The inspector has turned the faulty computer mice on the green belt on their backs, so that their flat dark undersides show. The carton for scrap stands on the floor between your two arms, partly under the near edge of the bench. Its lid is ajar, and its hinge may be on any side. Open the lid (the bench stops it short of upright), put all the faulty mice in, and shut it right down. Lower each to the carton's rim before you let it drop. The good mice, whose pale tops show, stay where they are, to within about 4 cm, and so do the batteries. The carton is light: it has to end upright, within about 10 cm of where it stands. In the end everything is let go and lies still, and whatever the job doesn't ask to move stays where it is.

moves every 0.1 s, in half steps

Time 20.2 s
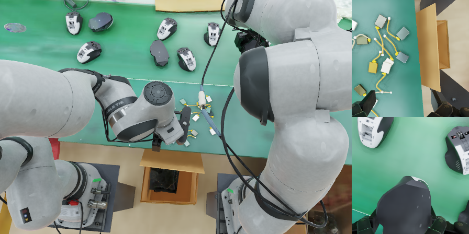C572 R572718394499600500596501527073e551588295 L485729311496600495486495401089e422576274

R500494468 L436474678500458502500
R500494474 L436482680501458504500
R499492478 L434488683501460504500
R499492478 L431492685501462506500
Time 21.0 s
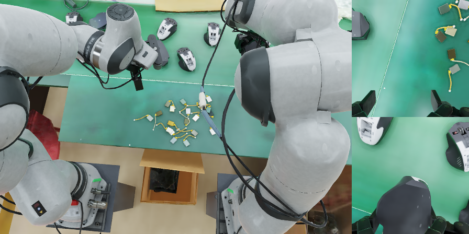C572 R573718392500600499596501527073e551587295 L462722365498600496527497404089e425578286

R498492482 L422496682500472502500
R498492488 L418494679500476502500
R501494492 L413492677500478502500
R501494494 L409490676500482500500
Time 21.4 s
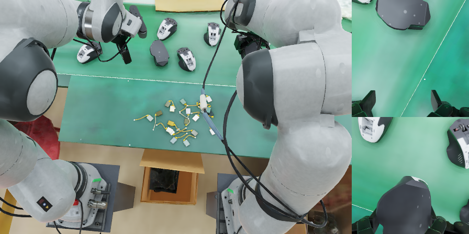C572 R572718391500600499597500526073e551587293 L448719390498600498540499408089e430583297

R501496496 L407490676500484500500
R500496498 L405494677500486498500
L405500677500488498500
L409514672500490498500
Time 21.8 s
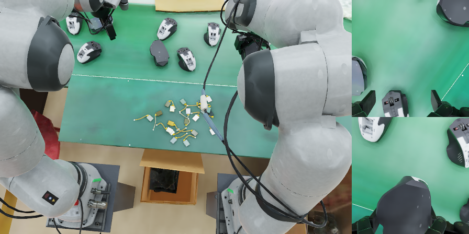C572 R572717390500600499597500526073e552586293 L431715414499600499547500412089e431591310

L412526670500490498500
L426552655500492498500
L437572642500494498500
L462584608
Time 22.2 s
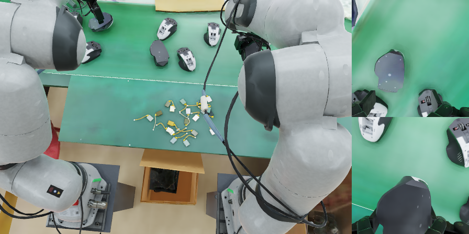C572 R572717390500600499597500526073e552586293 L418720434498600500551501414089e430603325

L480584577
L499562551
L508534531
L513514522
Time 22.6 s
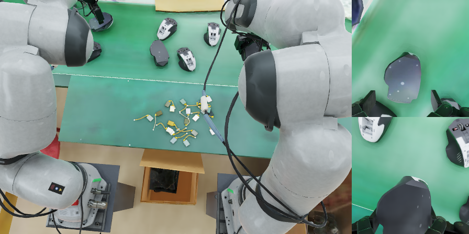C572 R572717390500600500597500526073e552586292 L415729441497600500551501414089e429612332

L512502514501500494500
L510500511501500494500
L507504507499500494500
L507504505499500494500
L507504505499500494500
L509506505499500494500
L509506505499500494500
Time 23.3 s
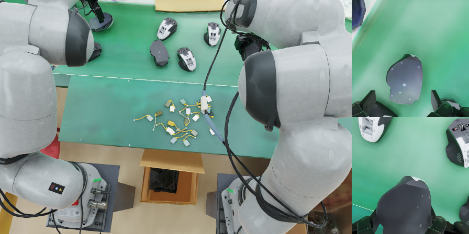C572 R572717390500600500597500526073e552586292 L415728441498600500551501414089e429612333

L509506505499500494500
L507504505
L503504506
L501504504
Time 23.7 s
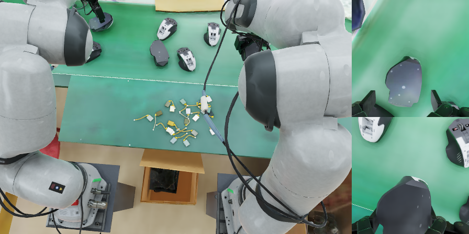C572 R572717390500600500597500526073e552586292 L416729442500600500551500414089e429613333

L501502504
hold
hold
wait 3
R482500484 L500518502500496500500
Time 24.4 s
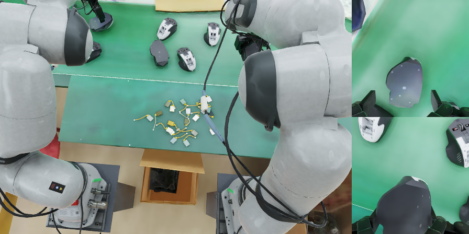C572 R572717390500600500597500526073e552586292 L416729442500600500551500414089e429613333

R463500469498498500490 L499532504500492500500
R424502434494494503490 L499544504500492500500
R390500402493492505490 L497550506502492502500
R368500375491486507490 L497550510502494502500
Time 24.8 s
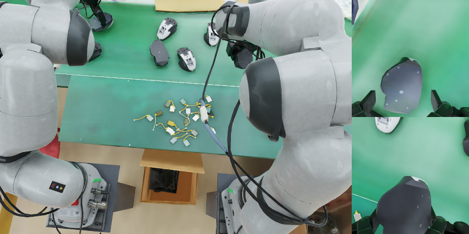C572 R562718382502600496596500529073e552584288 L416735441501600498553498415089e428616335

R357498358493480507490 L500548512504494501500
R360498348495472509490 L500544514506494501500
R363498343495466509490 L498540514506496503500
R371500338497460510490 L498526514506496503460
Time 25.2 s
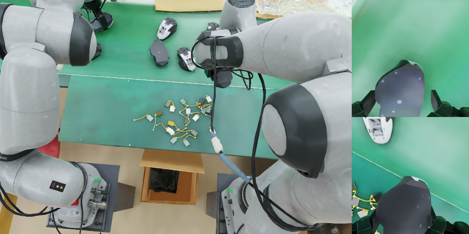C572 R541720361502600491590502543073e558579276 L416741441501600497553497415088e428619337

R377502337497456508490 L498516512506496503460
R383504336499450508490 L498506512506496501460
R387506336499446508490 L498502512506496501469
R392508333501440506490 L497502510506496501473
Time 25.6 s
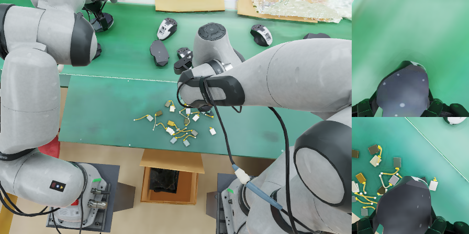C572 R522722337502599490575505566073e564576267 L416743441501600497553497415072e428620337

R399510334501436504490 L499504510505496503473
R404516333503432504490 L499484510505496503473
R409520335503430504490 L499466510505496503490
R413530336502430502490 L501432504505496503490
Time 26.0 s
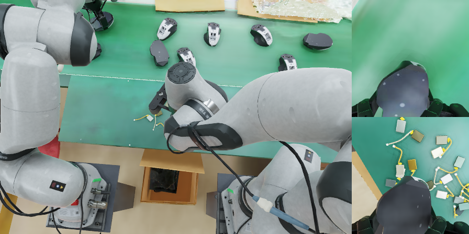C572 R506725311504600492548505587073e566575262 L417741443501600499553498415072e428620337

R417538338500428502490 L499400494505496503490
R424554341500430500490 L500374474
R428568344500432500490 L502360453501496504490
R439594351501438496490 L503380437499494504490
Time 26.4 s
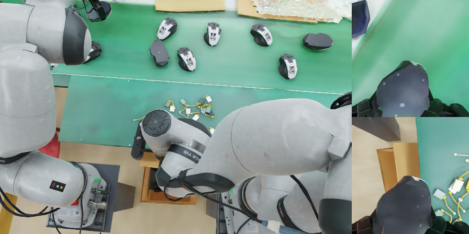C572 R493731286505600497515503599073e559576259 L418726444503600501553500415072e427613333

R448616358503442494490 L504408429497494506490
R466646373505452493490 L501448437497494506490
R480668386507464491490 L497476450497496506490
R494690410509474491490 L495490460497496506490
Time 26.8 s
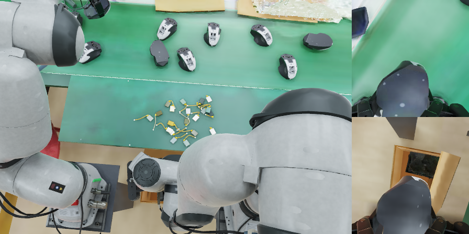C572 R489747265506600502489499599073e536581256 L419718439503600500553499415072e427606328

R499704432513478490490 L490494469499496508490
R499716464513480490490 L491492475499496508490
R498722488513478492490 L491490477501496508490
R493720511511476492490 L493488479501496508490
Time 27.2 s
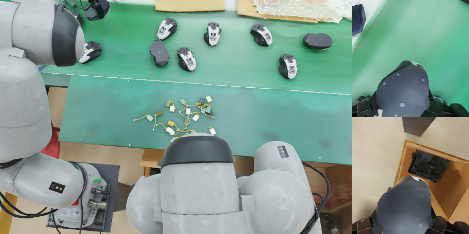C572 R490772255508599507477495597073e507601247 L419719438503600499553498415072e427605328

R492714527511476494490 L491488481501496508490
R489700538509476495490 L491488481501496508490
R486688544507474495490 L491488481501496506490
R486672546505472495490 L491488481501494506490
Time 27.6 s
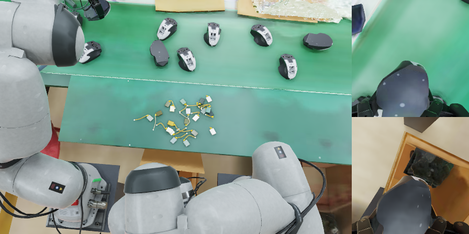C572 R490797258510599511466492594073e491627240 L419719438503600499553498415072e427605328

R485660551504472497490 L491488481501494506490
R487646550502474498490 L491488481501496506490
R488636548502476498490 L491488481501496506490
R492618544500478498490 L491488481501496506490
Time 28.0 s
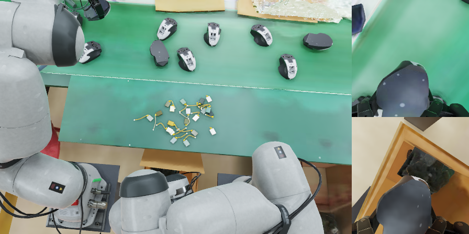C572 R488815263509599514456491589073e486646239 L419719438503600499553498415072e427605328

R491602540500482498490 L491488481501496506490
R494574531498486498490 L491488481501496506490
R497550523498492498490 L494488483501496506490
R498532516 L496490488503496506490
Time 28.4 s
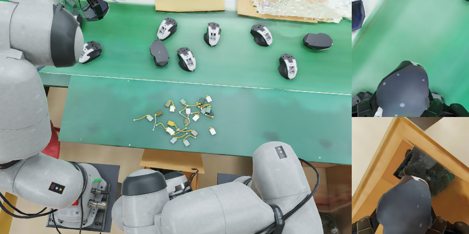C572 R487823266509598515451491587073e485655241 L418717436501600499554498416072e427604327

R502522512 L499496494
R503518510
R506518511 L498504502
R506518511 L497504505
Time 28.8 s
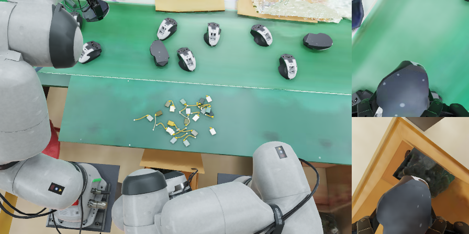C572 R486824266508599515451491587073e485655241 L419717435501600499555499416072e428603325

R508518511 L497502505
R508518511 L499502504
R508518511
R508518511
